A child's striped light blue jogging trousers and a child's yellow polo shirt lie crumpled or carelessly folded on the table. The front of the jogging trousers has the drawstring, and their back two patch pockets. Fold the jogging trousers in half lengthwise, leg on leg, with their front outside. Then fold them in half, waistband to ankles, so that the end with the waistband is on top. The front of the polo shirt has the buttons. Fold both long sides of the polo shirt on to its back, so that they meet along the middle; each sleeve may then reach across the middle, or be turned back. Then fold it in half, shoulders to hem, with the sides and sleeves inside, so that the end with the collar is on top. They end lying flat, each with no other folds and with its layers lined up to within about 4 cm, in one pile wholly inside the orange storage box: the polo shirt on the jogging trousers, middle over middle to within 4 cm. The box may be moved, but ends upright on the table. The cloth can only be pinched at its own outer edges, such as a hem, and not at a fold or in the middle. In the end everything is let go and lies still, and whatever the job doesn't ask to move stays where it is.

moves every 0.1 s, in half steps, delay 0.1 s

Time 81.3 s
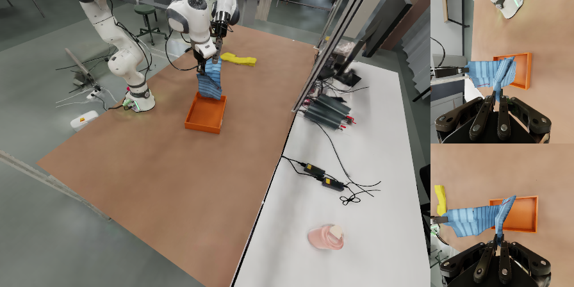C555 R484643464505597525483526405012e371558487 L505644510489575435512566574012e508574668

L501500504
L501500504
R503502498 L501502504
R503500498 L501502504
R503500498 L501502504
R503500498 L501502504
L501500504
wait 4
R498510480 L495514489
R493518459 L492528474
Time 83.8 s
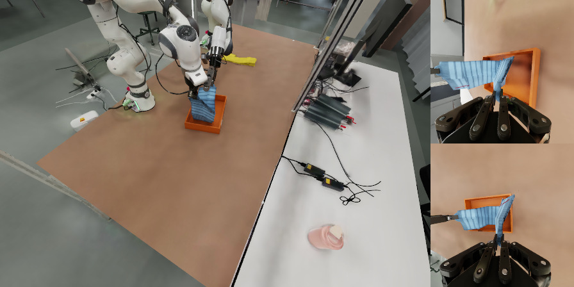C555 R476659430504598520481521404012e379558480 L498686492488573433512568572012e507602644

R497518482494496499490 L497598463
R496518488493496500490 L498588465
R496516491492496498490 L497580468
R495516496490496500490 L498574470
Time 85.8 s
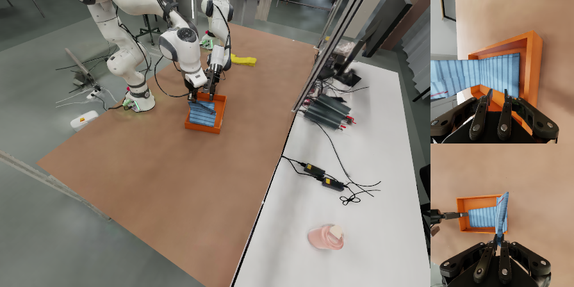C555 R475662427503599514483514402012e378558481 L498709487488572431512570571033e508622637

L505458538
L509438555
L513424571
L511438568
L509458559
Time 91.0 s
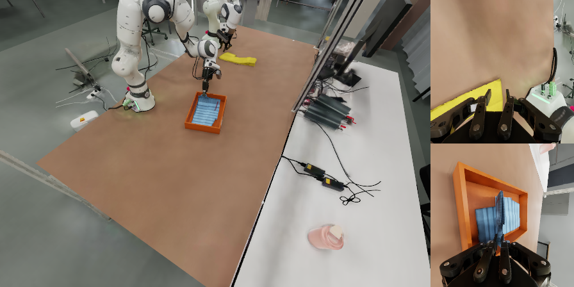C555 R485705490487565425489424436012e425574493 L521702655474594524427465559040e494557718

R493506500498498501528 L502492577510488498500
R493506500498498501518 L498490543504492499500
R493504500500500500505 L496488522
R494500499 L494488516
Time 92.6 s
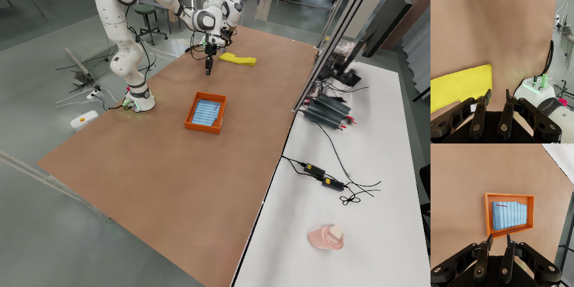C555 R491671506492590457484456412040e397561493 L522700668474592529423462551040e487559726

R486498505512498496500 L497502495
R490508507510498500500 L497502495
R495506506510498500500 L497502495
R497500507509498499500 L497502495
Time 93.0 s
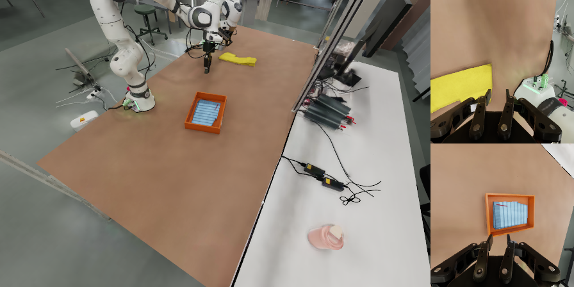C555 R489669506493592460483460410040e390559494 L522700668474592529423462551040e487559726

R499496503506498498500 L498502497
R499494498 L499502496
R496492498 L501502497
R494492499
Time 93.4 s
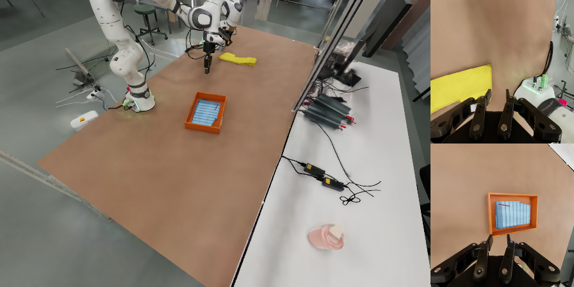C555 R489670506494593463484463409040e390559494 L522700668474592528423462551040e487559726

R494494499
hold
L501502497
L502502496
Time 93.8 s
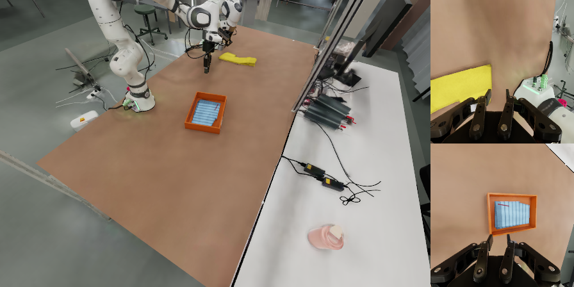C555 R489669506494593463484463409040e388559494 L521700668473592529423462551040e488559726

R502504503 L501500497
R502502503
R504502502
R503502501
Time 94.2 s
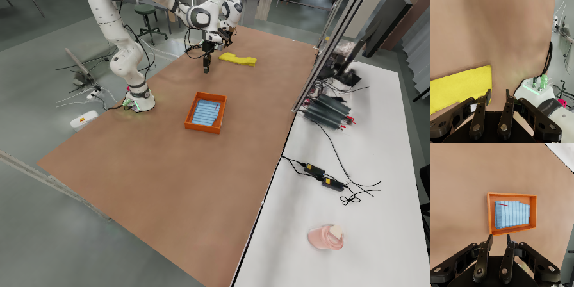C555 R488669506495593463484463409040e388559494 L521701668473592529423461551040e489559725

R503502501
R503502501 L503522498
R503502501 L503544498499498498500
R503502501 L502568496499496498500
R503502501 L500586500500494500500
R504502502 L498582504503494501500
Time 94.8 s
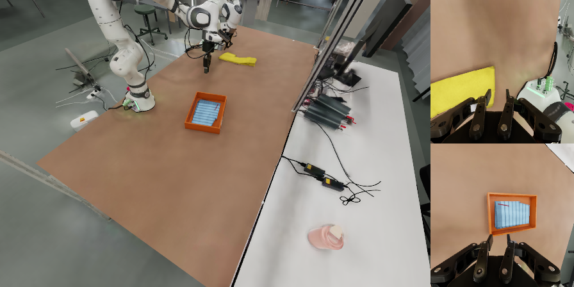C555 R488669506495593463484463409040e388559494 L522705666474593527423463552040e492558721

R504502502 L496570505503494501500
R504502502 L497556507503494501500
R504502502 L502546506
R504502502 L503530505
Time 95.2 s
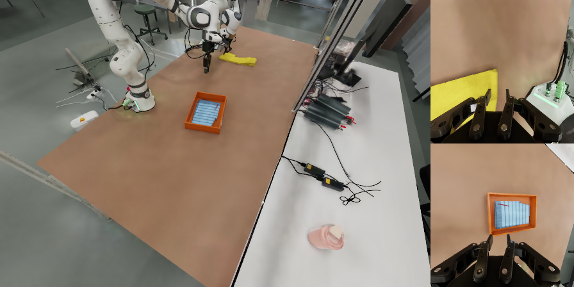C555 R488669506495593463484463409040e388559494 L522715666472592526422462550040e501557711

R504502502 L505516504
L505508504
L503506505
L503506505502500496460
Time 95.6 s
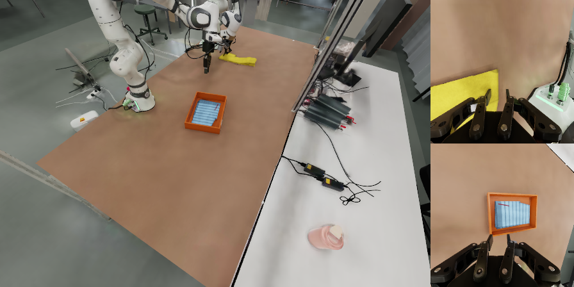C555 R488669506494593463484463409040e388559494 L522718666471592526422462550040e504558708

L503506505502500496460
L503506505502500496461
L502504506502500496478
L503502508502502496489
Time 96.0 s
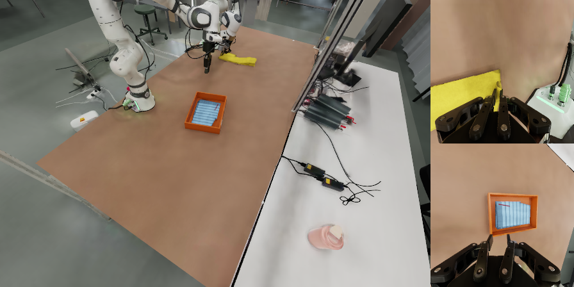C555 R489669506494593464484463408040e389559494 L522718666472592526421462549012e505558708

L503500505501502497489
L502498506501502497489
L502498506
L501498504
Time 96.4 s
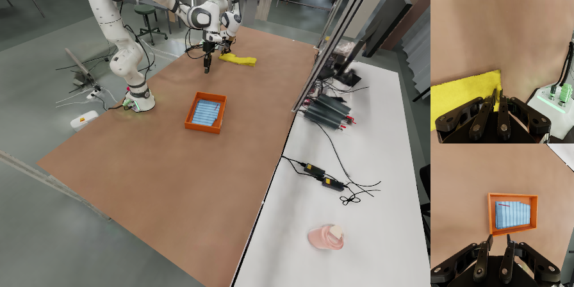C555 R489669506494593464484463408040e389559494 L522719666473592527421463549011e505558707

L501498504
L501498504
L501498504
L501498504
L501498504
L501498504
L501498504
L501498504
L501498504
hold
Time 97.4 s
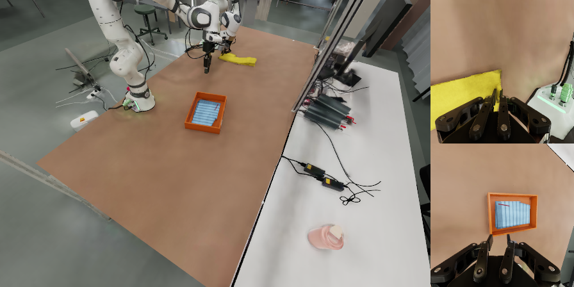C555 R489669506494593463484463409040e389559494 L522719666473593527421463549011e505558707

hold
hold
L505478494
L512458489
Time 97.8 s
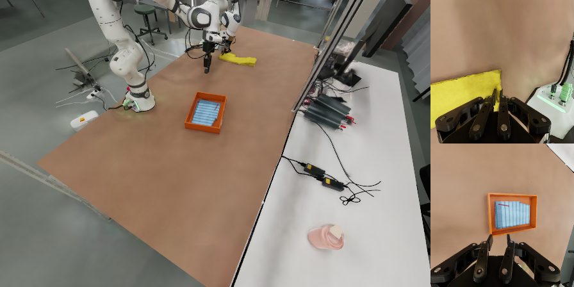C555 R489669506494593463484463409040e389559494 L522719667473593527421463549011e504558708

L519438485
L524424478
L520434476
L516452477
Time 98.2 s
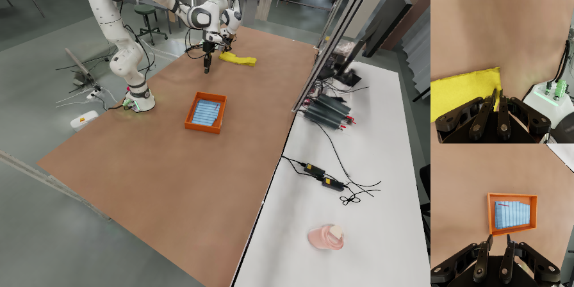C555 R489669506494593463484463409040e389559494 L523713667474593528421463549011e500557713

L507472483
L504484485
L501490487
L501490487
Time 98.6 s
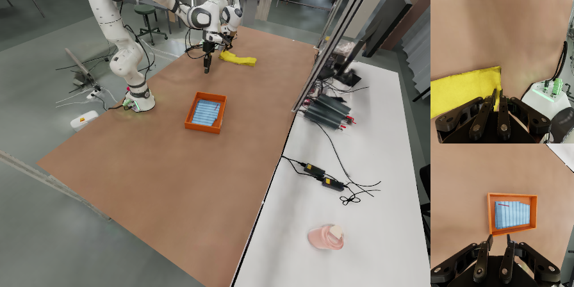C555 R489669506494593463484463409040e389559494 L525710666475593527420465549011e496557717

L501490487
L500492486
L499496488
L495500493
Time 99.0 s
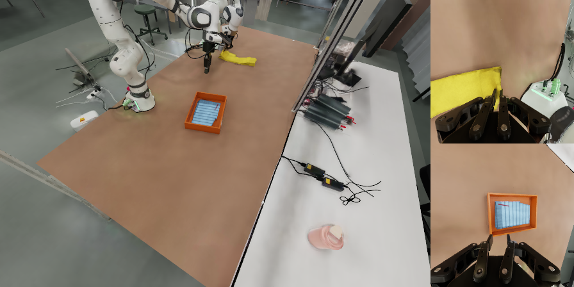C555 R489669506494593463484463409040e389559494 L525708665474593526420464548011e497557717

L496504498
L496506501
L497506499
L498506501
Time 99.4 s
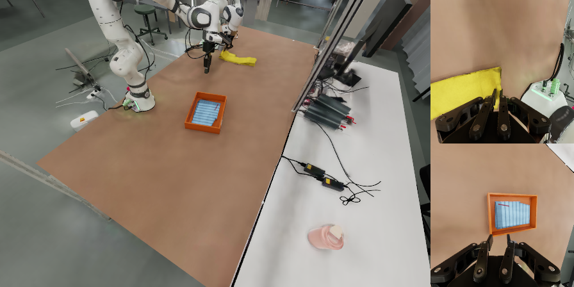C555 R489669506494593463484463409040e389559494 L525708665474593526421464549011e497557717

L498506501
L498504501
hold
hold
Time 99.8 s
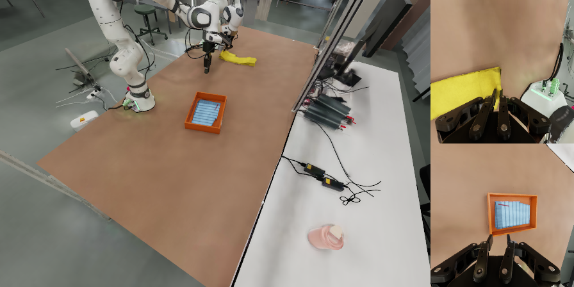C555 R489669506494593463484463409040e389559494 L525708665473592527421463549011e497557717

hold
L502500496
L502500496
L502494496
L502488496
L502472496
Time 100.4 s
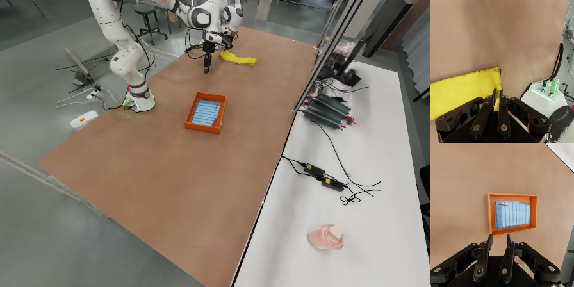C555 R489669506494593463484463409040e389559494 L525708665473592527421463549011e497557716

L502458496502500499490
L503436498502500496490
L504418499503500493490
L507394500500500490490
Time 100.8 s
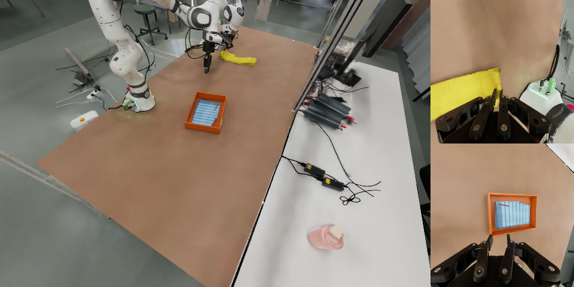C555 R489669506494593463484463409040e389559494 L525705663472592528422461549011e496557718

L508378502501498487490
L510360500501498484490
L512350499503498483490
L515342494504498481490
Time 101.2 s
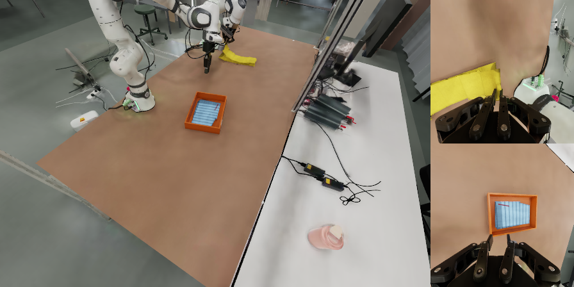C555 R489669506494593463484463409040e389559494 L526689662474592530422462549011e490559726

L516338491505498479490
L519330485508496477490
L521324481510496476490
L523316474512496475490
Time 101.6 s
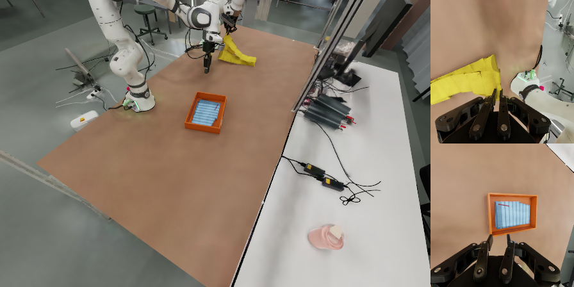C555 R489669506494593463484463409040e389559494 L530667659482593533419467549011e484561734

L526310470511498473490
R511486512508492502510 L524308468512498472490
R523470526516482501510 L524310464515498473490
R549440556533462499510 L522312458516498474490
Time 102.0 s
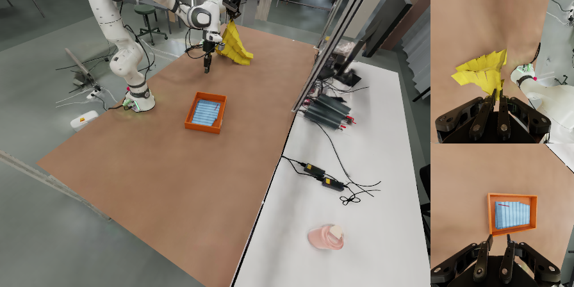C555 R490668507495593463485463408045e389559494 L535640655493593536416475548011e484561735

R567414583548448499500 L525316451518498473490
R583392598558436492500 L527322445519496475490
R593380606561428487500 L528326439519496475490
R597378608560424481500 L527338437517496476490
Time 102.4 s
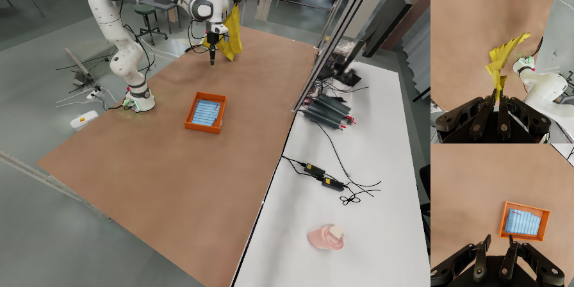C555 R499656518503599483509483402050e387559494 L540613650506590542413484547011e489559728

R601380610558422475500 L526348436516498477490
R604382611556424468500 L524364437514498478490
R606384611553424464500 L523376438512498479490
R610386613551426457500 L519394440511498480490
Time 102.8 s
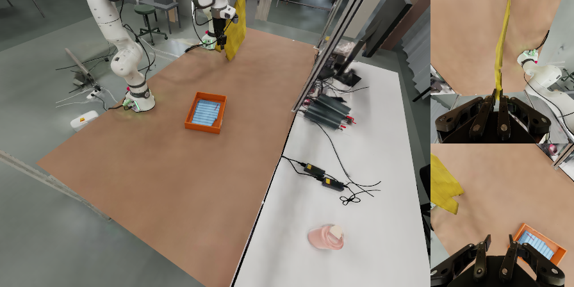C555 R512637534516598515546506411050e387559493 L546592643517586549412491546011e497557715

R617388613550428453500 L516408443509498482490
R619394612547432448500 L511424449509498484490
R620398607543436446500 L505434458506498488490
R605418585536450453500 L497448468503498491490
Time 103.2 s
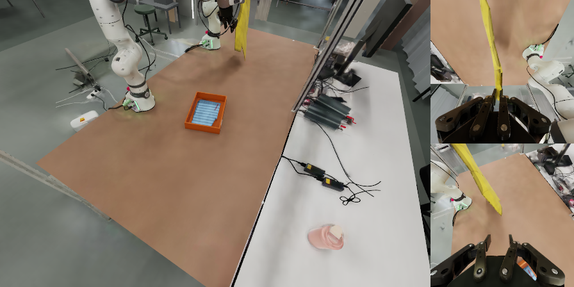C555 R525618551527585545577509437050e391559492 L552580636525581554411497546011e504559702

R590436567529464461500 L493456476503498493490
R566462539519480475500 L488468486
R548482520513490486500 L484474494
R536494509509496492500 L483480500
